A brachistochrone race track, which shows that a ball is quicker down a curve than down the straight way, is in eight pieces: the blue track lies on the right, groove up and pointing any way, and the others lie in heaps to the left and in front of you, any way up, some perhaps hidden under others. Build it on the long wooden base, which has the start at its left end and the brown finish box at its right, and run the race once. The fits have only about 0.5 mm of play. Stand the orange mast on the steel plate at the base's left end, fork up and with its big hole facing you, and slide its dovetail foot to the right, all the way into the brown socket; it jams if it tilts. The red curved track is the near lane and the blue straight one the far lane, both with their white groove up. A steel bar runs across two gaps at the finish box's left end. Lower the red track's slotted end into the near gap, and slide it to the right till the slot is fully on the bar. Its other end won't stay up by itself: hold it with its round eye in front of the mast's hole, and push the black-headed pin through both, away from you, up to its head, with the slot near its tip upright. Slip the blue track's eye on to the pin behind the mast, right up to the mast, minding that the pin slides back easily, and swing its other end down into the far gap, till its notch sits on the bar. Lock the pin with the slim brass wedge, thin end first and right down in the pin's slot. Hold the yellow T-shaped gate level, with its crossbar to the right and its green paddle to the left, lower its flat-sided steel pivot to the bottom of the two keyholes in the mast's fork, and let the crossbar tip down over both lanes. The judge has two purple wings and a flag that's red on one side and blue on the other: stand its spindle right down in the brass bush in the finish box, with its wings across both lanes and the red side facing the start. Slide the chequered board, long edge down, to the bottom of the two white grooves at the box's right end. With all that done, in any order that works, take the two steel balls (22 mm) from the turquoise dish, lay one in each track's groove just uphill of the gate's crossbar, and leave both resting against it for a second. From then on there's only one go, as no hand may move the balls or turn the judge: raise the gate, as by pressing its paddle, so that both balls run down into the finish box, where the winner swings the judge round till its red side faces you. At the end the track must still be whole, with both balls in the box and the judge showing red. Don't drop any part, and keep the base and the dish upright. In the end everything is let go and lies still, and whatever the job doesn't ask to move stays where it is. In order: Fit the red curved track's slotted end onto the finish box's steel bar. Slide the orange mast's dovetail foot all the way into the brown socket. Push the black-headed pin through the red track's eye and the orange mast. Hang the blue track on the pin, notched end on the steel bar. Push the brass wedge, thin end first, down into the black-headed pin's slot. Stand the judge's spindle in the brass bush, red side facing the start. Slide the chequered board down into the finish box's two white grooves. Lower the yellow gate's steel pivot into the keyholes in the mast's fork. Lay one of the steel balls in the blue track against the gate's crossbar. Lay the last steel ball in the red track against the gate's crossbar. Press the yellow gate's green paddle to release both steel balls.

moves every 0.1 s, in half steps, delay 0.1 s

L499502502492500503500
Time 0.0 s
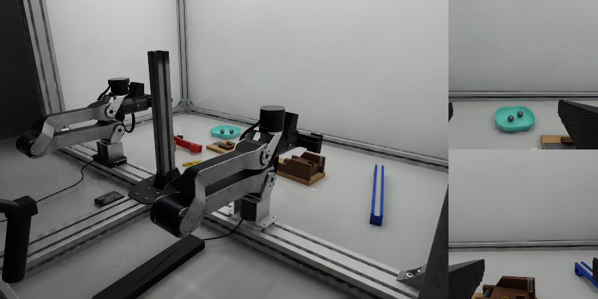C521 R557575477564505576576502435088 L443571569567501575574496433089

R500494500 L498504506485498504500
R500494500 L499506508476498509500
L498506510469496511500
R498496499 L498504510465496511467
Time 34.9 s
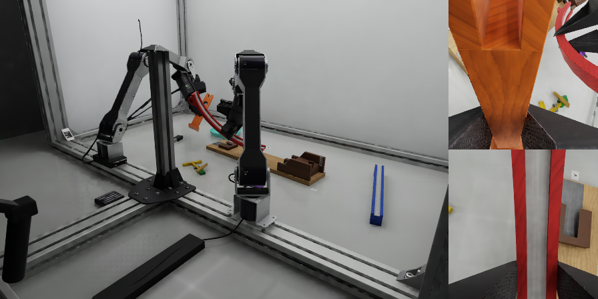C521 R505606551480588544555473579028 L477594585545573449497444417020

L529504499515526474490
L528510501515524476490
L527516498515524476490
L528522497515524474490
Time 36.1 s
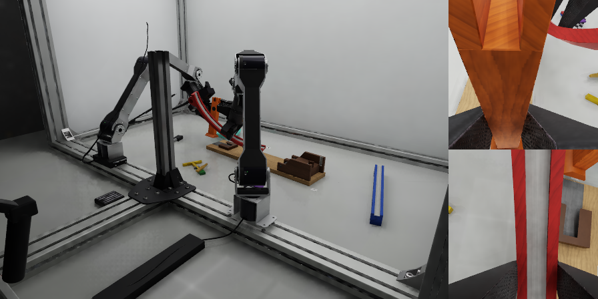C521 R505606551480588544555473579028 L491601584554565447439487422020

L515516496508512486490
L511514494507510490490
L510516496507510490490
L510516496507512488490
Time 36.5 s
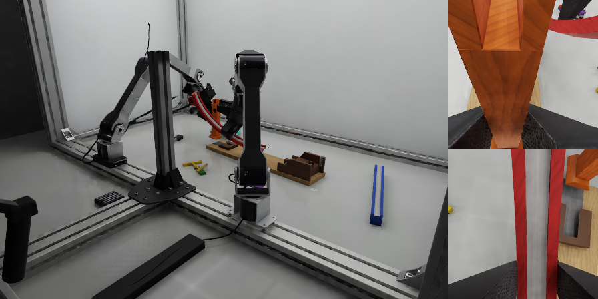C521 R505606551480588544555473579028 L493602583555564447432497426020

L508514497503508493490
L506510496
L503506497
L503504499
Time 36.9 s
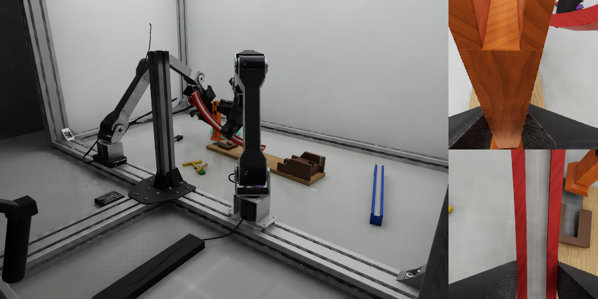C521 R505606551480588544555473579028 L494604583555563446430500429020

L503504499
L503504499
L500504500
hold
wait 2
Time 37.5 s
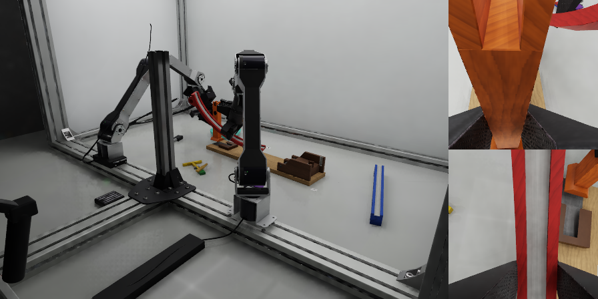C521 R505606551480588544555473579028 L494604583555563445430500429020

L500508500500496500490
L499514497502494501490
L497510497
L497506497
L499508497
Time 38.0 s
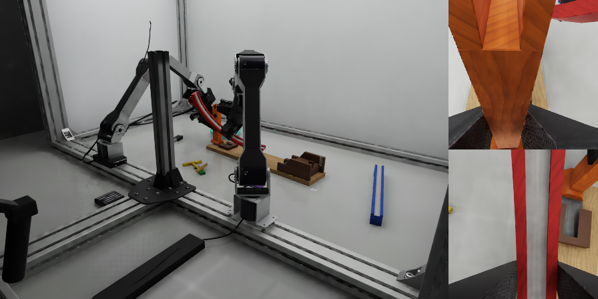C521 R505606551480588544555473579028 L494607583557563447431501428020

L499506497
L502504496
L504502495
L505502493
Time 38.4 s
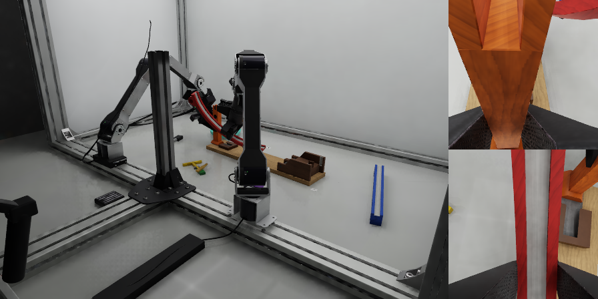C521 R505606551480588544555473579028 L494608582557563447431501427020

L506502492
L503502493
L500502496
L499502497
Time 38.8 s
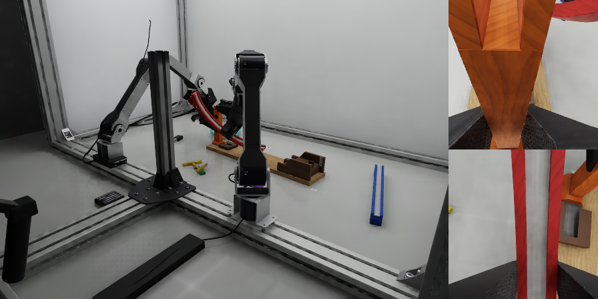C521 R505606551480588544555473579028 L495608581557563447431502427020

hold
hold
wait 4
L502502496
L504502495
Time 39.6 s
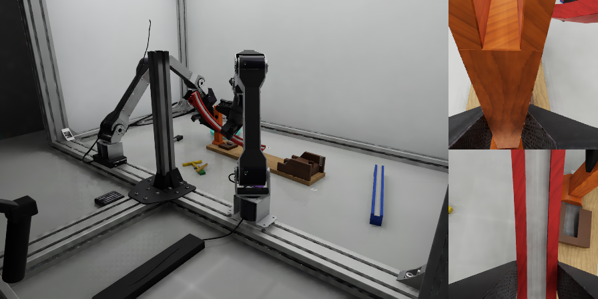C521 R505606551480588544555473579028 L495608581557563447431501427020

L508502492
L509500493
L507500494
L506500496
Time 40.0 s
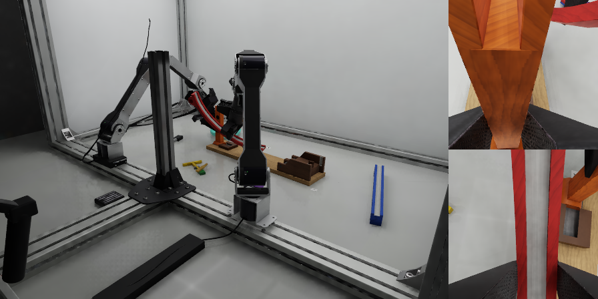C521 R505606551480588544555473579028 L497608579557563447431501427020

L504502500
L506502502
L504500502
L500500500501498498490
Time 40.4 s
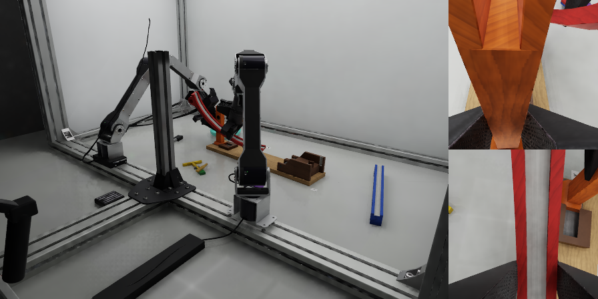C521 R505606551480588544555473579028 L497608579557563447431501427020

L498500499
L496500500
L498500499
L501500498
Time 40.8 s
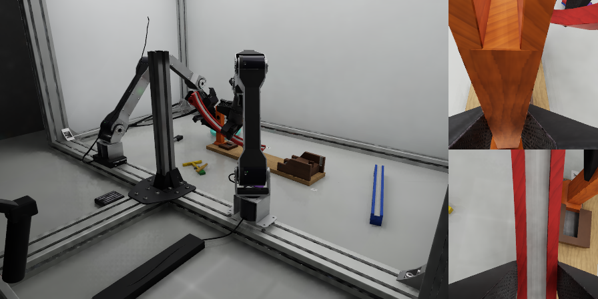C521 R505606551480588544555473579028 L497608579557563448432502427020

L506500496
L509500493
L513500490498502499490
L511500489
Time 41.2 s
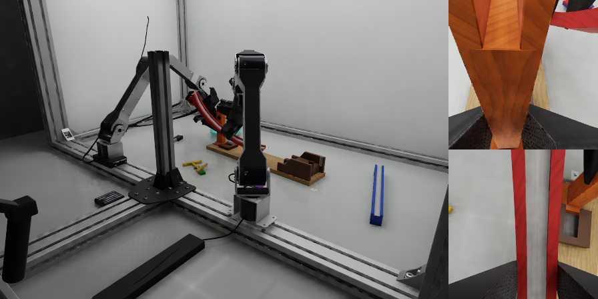C521 R505606551480588544555473579028 L498608578557563448432501427020

L510500491
L513500490
L511500489
L511498489
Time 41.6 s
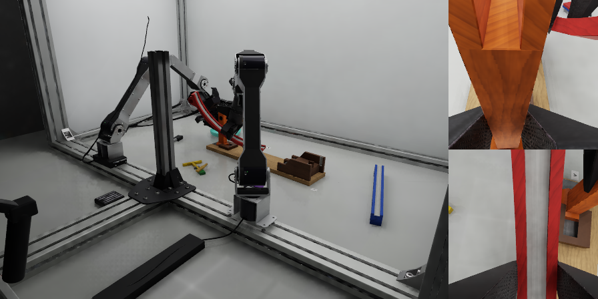C521 R505606551480588544555473579028 L500608576557563447432501427020

L511498489
L511500489
L511500489
L511500489
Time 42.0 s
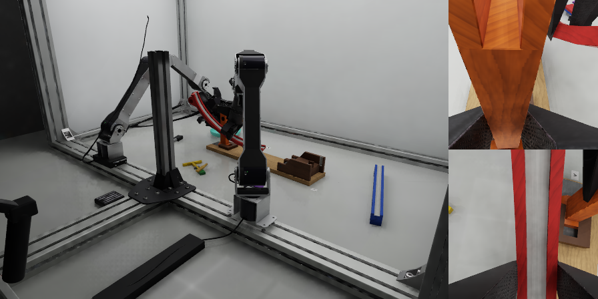C521 R505606551480588544555473579028 L502608574557563447432501427020

L511500489
L509500489
L511498489
L514498487
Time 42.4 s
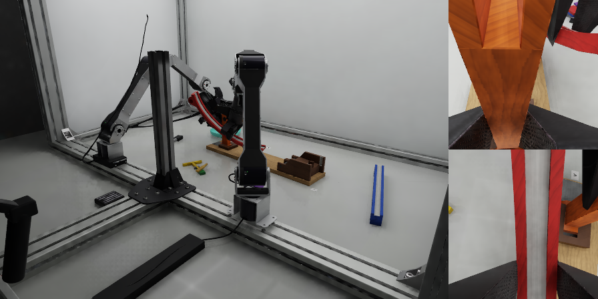C521 R505606551480588544555473579028 L503608573557563448432501427020

L514498487
L500500500500500500490
hold
hold
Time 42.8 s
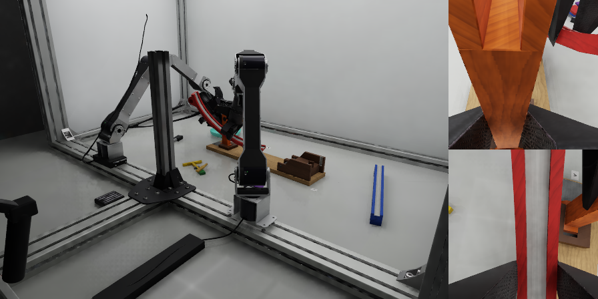C521 R505606551480588544555473579028 L503608573557563448433500426020

hold
L499502502
L496502505499502497490
L496502505
L499504502498502499490
L503502497
L507502494
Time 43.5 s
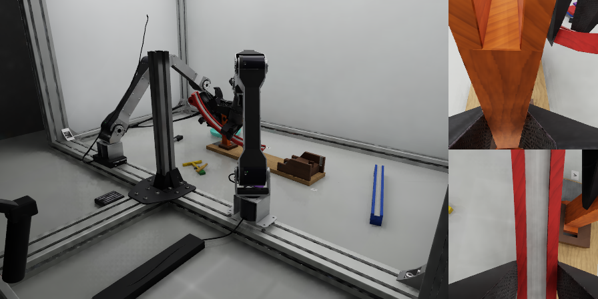C521 R505606551480588544555473579028 L503608573557563447432501427020

L508502492
L508502492
L507502494
L504502495
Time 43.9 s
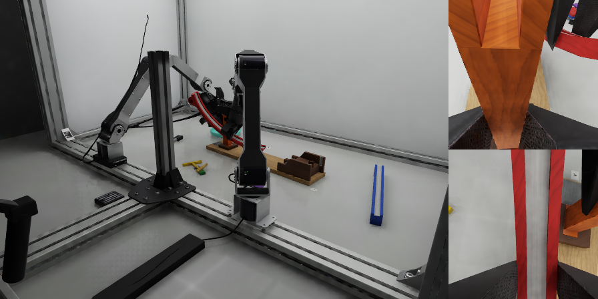C521 R505606551480588544555473579028 L504608572557562447431501427020

L503502497
L503502497
L503502497
L503502497
L503502497
L503502497
L503502497
L503502497499500497522
L503502497499500497522
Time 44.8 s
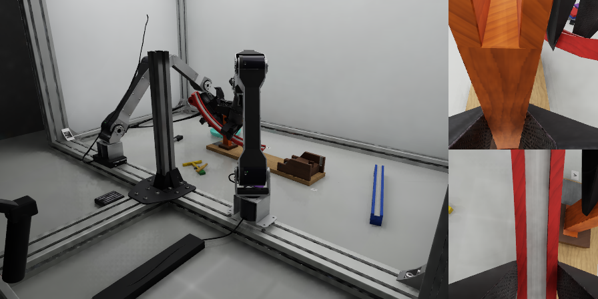C521 R505606551480588544555473579028 L505608572558562447431501427024

L501502498500500500517
L496498505
L496498505
L498498504
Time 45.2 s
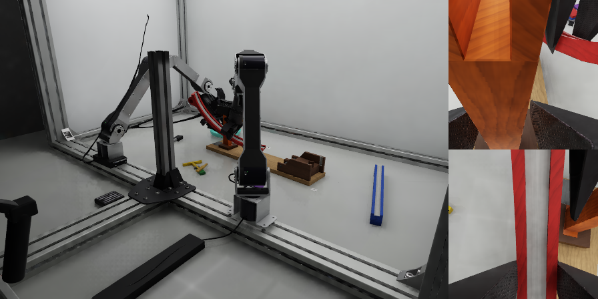C521 R505606551480588544555473579028 L505608571557562446431501428040

L498498504
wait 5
R518506494492504499490 L491502511
R535510489486506498490 L480504522
R556516480475512498490 L466506533499498502500
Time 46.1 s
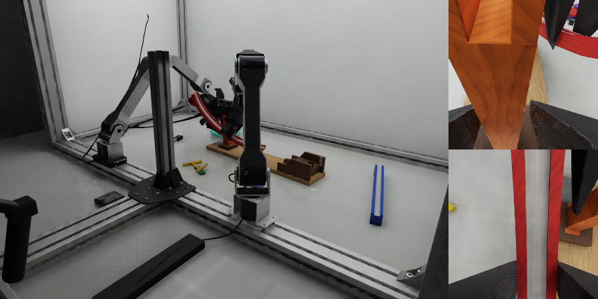C521 R506606550481590540556476580028 L503608573558562447431501427040

R571522476468516499490 L458510538498496506500
R575520471468516499490 L456508536496492514500
R573520466465516500490 L458506532496486520500
R559516469471514501490 L467504521494482524500
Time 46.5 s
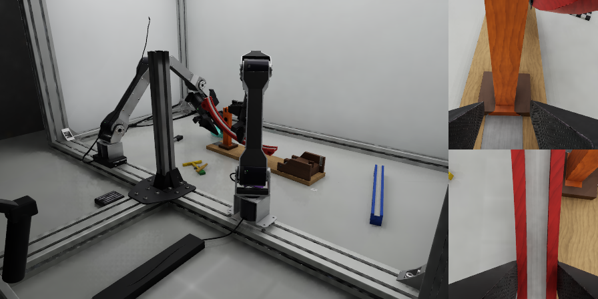C521 R519609544484597520563494577028 L495610580556565448436494423040

R547510477478510501490 L470506513495478528500
R526506485487506501490 L470500509495476528528
R513506495 L470500509495476526528
R505504498 L467502510497476527516
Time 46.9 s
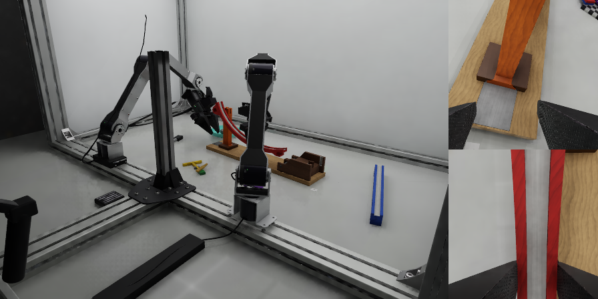C521 R524609541484598512567501574028 L489610583550573455453480414066

R503504499 L467502510496474529500
R503502499 L467500510497474527500
R503504499 L467500512496474524500
R503502499 L465500511496472524500
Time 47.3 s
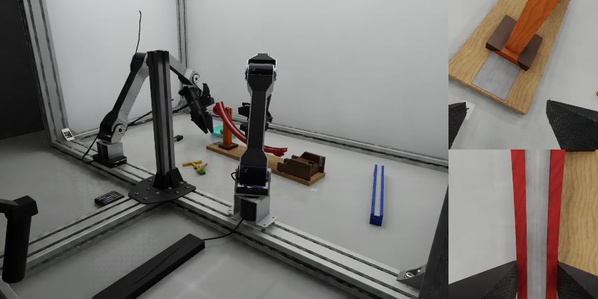C521 R524610541484598512567502574028 L483611586544581462475470408068

R503502499 L465500511498470525500
L466498509498472525500
L466498509499472523500
L464498508501470524500
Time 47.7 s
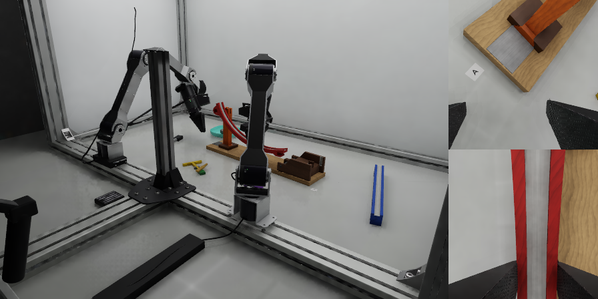C521 R525610541485598511567502574028 L477611588536588469501466406068

L464498508501470522500
L465496511501470522500
L463498510501470522500
L463496510502470520500
